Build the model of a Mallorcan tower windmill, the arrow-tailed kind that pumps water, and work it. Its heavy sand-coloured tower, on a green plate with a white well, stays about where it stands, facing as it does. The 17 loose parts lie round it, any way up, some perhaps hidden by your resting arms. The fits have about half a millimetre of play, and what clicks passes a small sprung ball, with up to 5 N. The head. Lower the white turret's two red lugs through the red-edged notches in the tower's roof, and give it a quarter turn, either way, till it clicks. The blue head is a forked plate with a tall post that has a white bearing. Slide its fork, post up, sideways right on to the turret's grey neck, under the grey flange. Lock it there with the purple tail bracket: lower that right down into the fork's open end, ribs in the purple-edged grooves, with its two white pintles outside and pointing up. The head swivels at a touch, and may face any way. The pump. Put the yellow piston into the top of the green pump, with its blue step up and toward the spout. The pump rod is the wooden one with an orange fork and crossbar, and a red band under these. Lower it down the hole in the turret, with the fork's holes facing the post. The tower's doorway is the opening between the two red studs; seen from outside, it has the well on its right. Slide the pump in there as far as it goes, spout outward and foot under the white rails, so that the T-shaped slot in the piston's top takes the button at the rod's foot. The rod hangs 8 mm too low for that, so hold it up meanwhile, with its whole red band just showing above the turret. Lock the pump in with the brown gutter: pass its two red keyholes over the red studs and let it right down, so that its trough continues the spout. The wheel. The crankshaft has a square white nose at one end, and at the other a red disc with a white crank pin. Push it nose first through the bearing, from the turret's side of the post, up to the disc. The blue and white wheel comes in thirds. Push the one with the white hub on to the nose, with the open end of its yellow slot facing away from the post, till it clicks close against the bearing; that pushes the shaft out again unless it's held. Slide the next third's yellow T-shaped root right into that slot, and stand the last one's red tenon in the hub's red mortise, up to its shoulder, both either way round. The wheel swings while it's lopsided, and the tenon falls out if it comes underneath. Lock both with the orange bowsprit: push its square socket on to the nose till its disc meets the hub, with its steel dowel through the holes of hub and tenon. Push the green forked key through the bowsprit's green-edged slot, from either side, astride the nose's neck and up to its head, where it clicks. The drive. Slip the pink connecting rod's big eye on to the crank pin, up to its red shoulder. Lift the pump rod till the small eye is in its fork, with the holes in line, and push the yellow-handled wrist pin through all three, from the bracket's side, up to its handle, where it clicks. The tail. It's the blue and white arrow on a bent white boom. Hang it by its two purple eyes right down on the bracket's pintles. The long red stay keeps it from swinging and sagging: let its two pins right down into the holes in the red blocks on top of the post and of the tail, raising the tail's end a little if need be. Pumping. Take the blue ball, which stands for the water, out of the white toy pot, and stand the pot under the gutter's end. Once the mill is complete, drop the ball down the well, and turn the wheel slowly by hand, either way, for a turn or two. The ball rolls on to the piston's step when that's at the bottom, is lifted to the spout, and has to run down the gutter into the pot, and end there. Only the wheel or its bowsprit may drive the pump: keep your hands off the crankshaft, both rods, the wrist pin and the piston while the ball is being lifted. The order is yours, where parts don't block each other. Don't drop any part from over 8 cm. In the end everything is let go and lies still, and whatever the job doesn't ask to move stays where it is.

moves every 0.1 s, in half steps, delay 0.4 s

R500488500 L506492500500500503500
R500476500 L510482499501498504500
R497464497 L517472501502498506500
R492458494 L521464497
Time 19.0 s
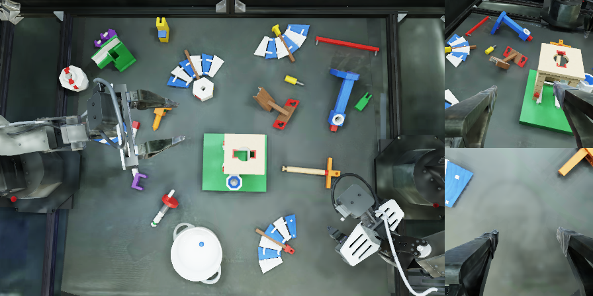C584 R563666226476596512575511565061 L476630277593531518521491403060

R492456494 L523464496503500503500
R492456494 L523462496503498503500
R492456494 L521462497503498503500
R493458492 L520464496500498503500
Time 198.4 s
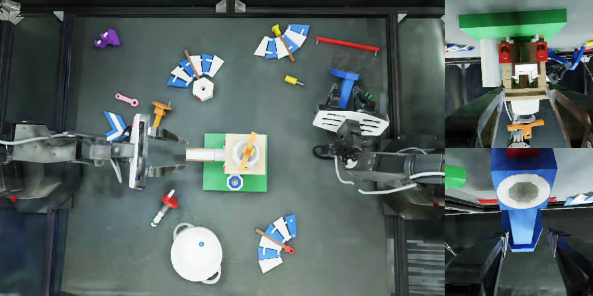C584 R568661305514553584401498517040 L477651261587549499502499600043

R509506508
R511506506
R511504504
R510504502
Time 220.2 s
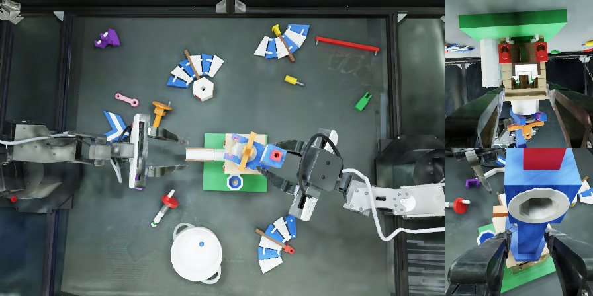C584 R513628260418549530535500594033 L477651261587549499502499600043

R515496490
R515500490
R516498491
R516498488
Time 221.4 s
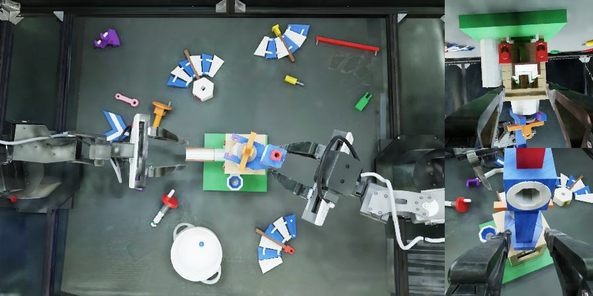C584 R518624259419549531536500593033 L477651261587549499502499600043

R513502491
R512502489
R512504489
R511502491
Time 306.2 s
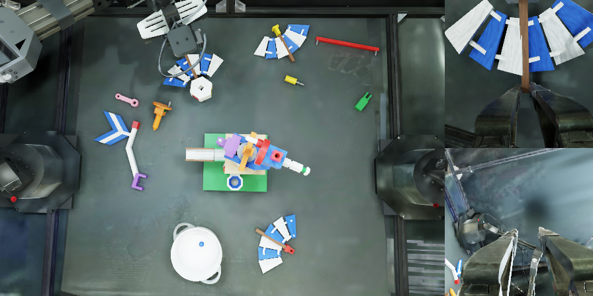C584 R516582195401500486498402517021 L471665328511596475409499458008

R500496503509502498500 L487478476495494494493
R501496502507502496500 L487478479495494494493
R503496503507502496500 L487478482496492493493
R503494503507502499500 L484480482495492494493
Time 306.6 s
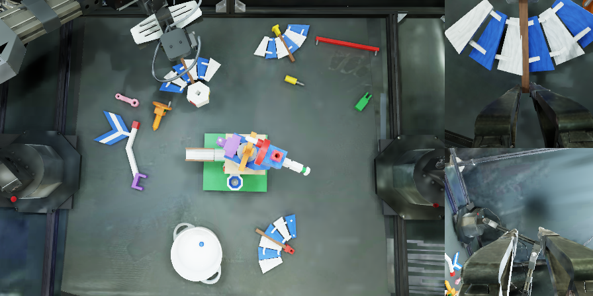C584 R516583195401503488496401511021 L469662323514595472410500456008

R503494503507502499500 L484480482495492494493
R501496504509502498500 L483480480493492492493
R500496503510502496500 L484482479493494492493
R501496502509502498500 L486482481495492494493
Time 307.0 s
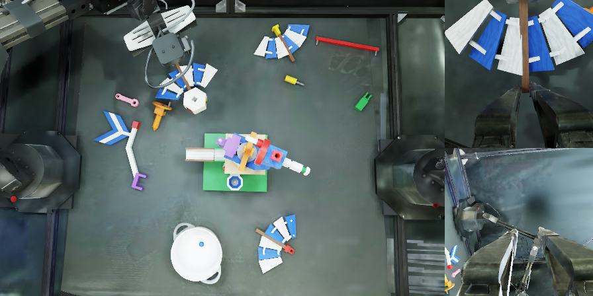C584 R517584196401506489494400505021 L467659318517594469411501454008

R501496502509502498500 L484482479495494494493
R501498502509502498500 L487482482495494494493
R501498502509502498505 L486484481495492494493
R503498500509502498505 L486486481495492494493
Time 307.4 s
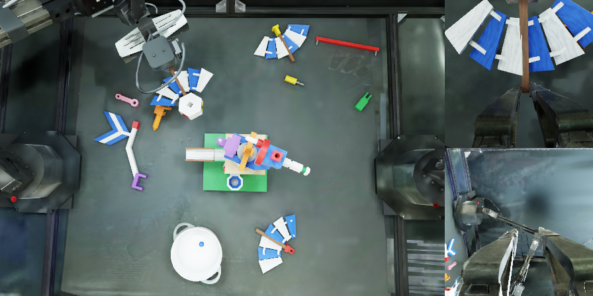C584 R517584197401508492492400498021 L464657313521592466413502451008

R501498502509502498500 L483484480495492494493
R500498500509502498500 L484484479493494495493
R500500500510502496500 L484484479493494495493
R500500500510502496500 L484486479493492495493
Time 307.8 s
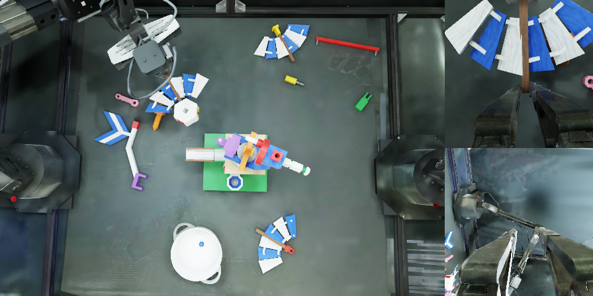C584 R517585198401511494490401492025 L462655308524590464414503449008

R502502499510502496500 L483488478493492495493
R500502500510502496500 L487488479493492495493
R499504498510502496506 L487488479493494495493
R499502498510502496506 L486488481493494495493
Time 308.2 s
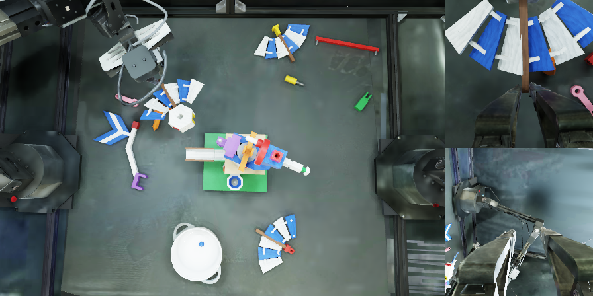C584 R517585199401513496488402486025 L459652303527588462416503447008

R500504497510502496500 L484486479492492494493
R499506496513502497500 L486488478492492494493
R499506496513502497500 L486488478492492494493
R497506497512500495500 L487488476493492495493
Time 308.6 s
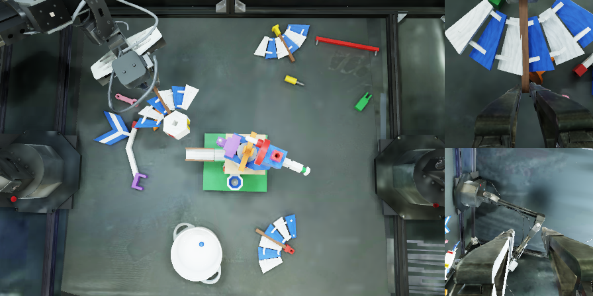C584 R518585200401515499486403481029 L457650299530586460417503445008

R497506497512500495500 L487488476493492495493
R497506497510502496500 L487490479493494495493
R497506500510502496505 L487490479492492497493
R499506498510502496505 L487490479492492497493
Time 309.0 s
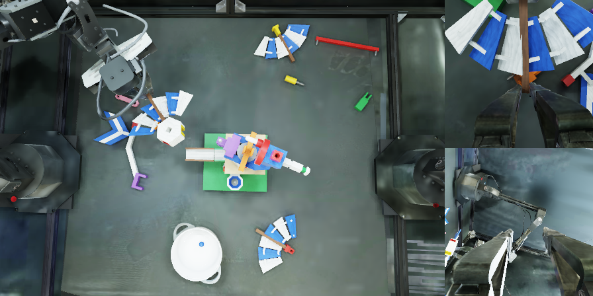C584 R518586201402517502483405474030 L455648293535584457419504442008

R499506496513502497500 L487490476490492495493
R499506496513502497500 L489488475490492495493
R499506496512502495500 L487490476490492495493
R497506497512502495500 L488490474490492495493
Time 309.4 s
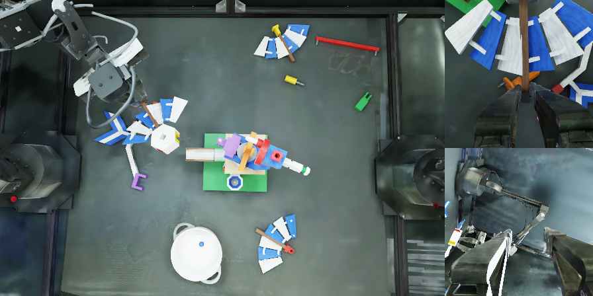C584 R518587202402519504480407468035 L452646288538581456420504440008

R497506497512502495500 L489490475489492496493
R497506497510500496500 L490490477492494497493
R497504497511500498505 L493492477489492496493
R497506497513502497505 L496492474489492496493
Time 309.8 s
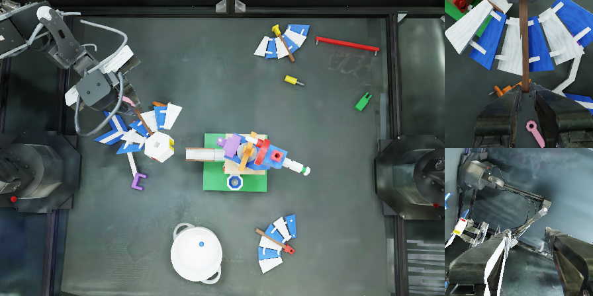C584 R518587202403521508478410462035 L450643283542578454423505437008

R499506498513502497500 L498492473488492495493
R500506497512502495500 L499490472488492495493
R499508498512502495500 L501490470488492495493
R497506497513502497500 L501492470489492496493
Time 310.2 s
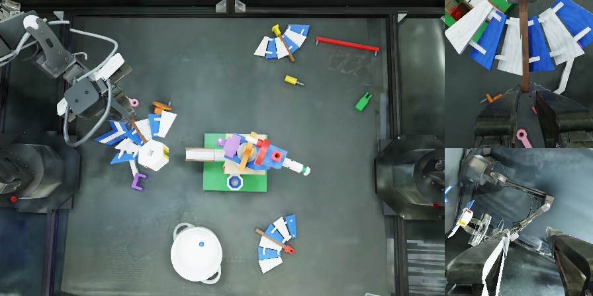C584 R518588203403522510475413457039 L449641278545575453424505435008

R497508497513500497500 L501492470489492496493
R499506496513500497500 L502492472489494496493
R499506496512502495508 L509494474488494495493
R497504497512502495508 L517494474488492495493
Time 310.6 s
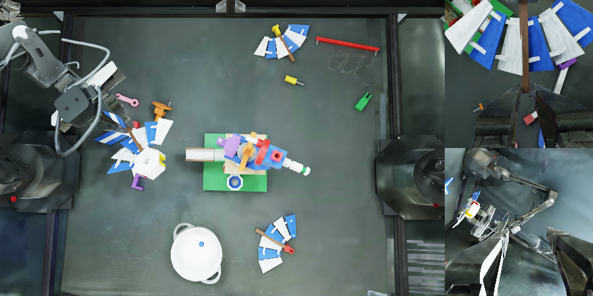C584 R519589204404524514472417452039 L448639273550571451427505432008

R497506497513502497505 L522494476488492495493
R497506497513500497500 L525494473488492495493
R497506497513500497500 L523494475488492495493
R500506497513502497500 L523494475488494495493
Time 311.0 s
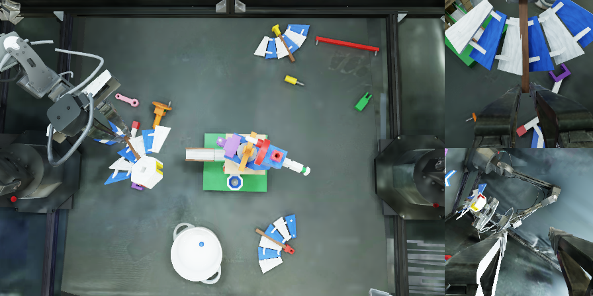C584 R519590205405525517470421447047 L449637268554567450429505430008

R500506497513502497500 L523494475488494495493
R499506496512502495500 L523494477489494496493
R497506497512500495505 L525496481487494498493
R497504497512500495505 L530496482489494496493
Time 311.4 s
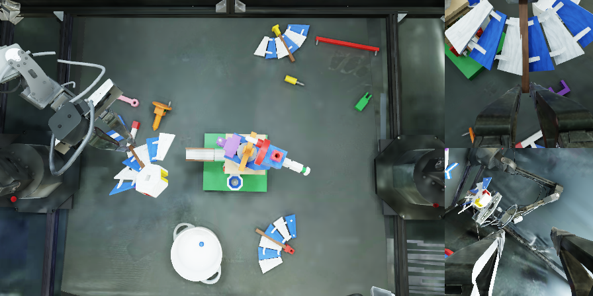C584 R519590206405526519468425443047 L452636264558563449431505427008

R499506498513502497500 L531496484487492498493
R499508498513502497500 L532498482487492498493
R497506497513502497500 L531498481487494498493
R497504497513502497500 L532498482487494498493
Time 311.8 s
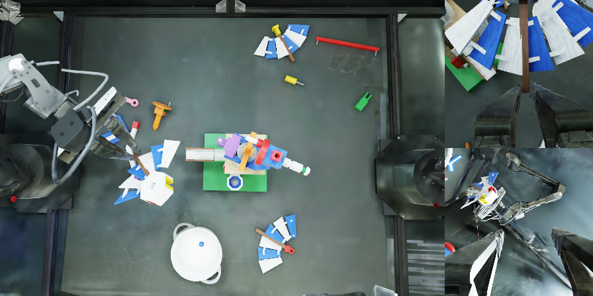C584 R520591207406527523465430438052 L456634259562558448434504425008

R499506498513502497500 L532500482487494498493
R499504498513500497500 L531500484487494498493
R499506498513500497505 L531500487487494498493
R497508497512502495505 L532500485489494499493
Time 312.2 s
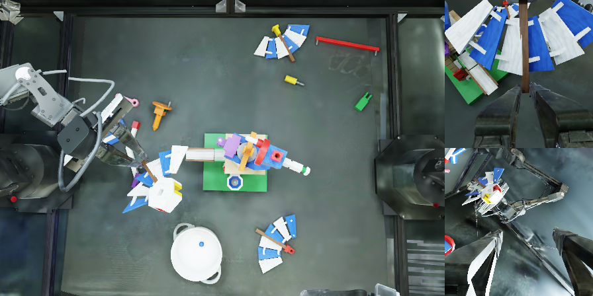C584 R520592207407527527462435434052 L460632256566554447436503423008

R499508498514502495500 L532500485489494499493
R499506498514502495500 L534500484489494499493
R497506497513500497500 L535500485487494498493
R497504497512502495500 L535498485489494496493
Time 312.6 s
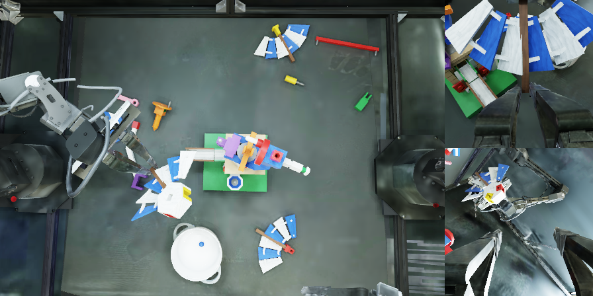C584 R520592208408527530460440431056 L465631253569549447438502422008

R499506498514502495500 L535498485489494496493
R499506498513502497500 L534498487490494498493
R499506498513500497500 L534500487490494498493
R499506498513500497500 L536498487490494498493
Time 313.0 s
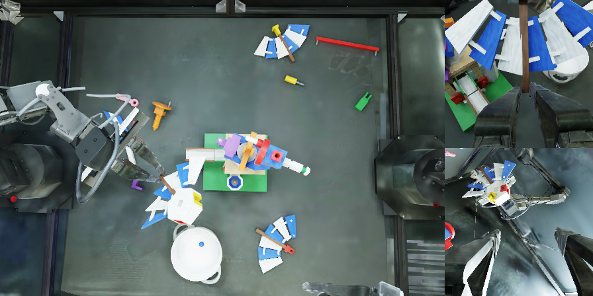C584 R520593209410527533457446428056 L470630249572544446440499420008

R499506498514500495500 L536498487490496498493
R499506498514502495500 L539496487492496497493
R499506498514502495500 L539492487493494495493
R497506497514502495500 L541492486493494495493
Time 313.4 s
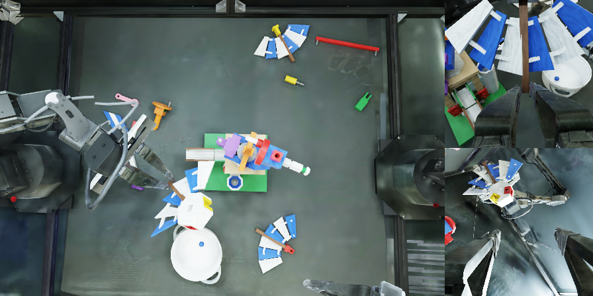C584 R520594210411527536455451425056 L474629246574540446443497418008

R497504497514500495500 L542492487490494495493
R499506496513500497500 L539492490490496495493
R499504496513500497500 L538494488492496497493
R499504498513500497500 L539494487493494495493
